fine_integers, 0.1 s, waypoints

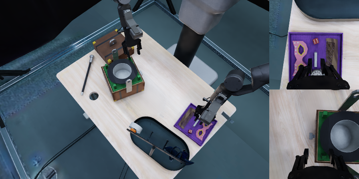R 364 -79 164, 18 47 -86, 96 -29 4, 47. L 345 351 63, 42 6 -91, 14 -99 0, 20. Camera 731 332 879, -30 -33 -90, -74 67 0
36364,-7903,16448,-22315,-16696,-6412,4659,34538,35081,6334,-30283,-2141,-6719,2020

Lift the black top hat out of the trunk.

38400,-5808,16209,-22170,-16045,-6738,4624,34585,35042,6297,-30261,-2193,-6735,2136
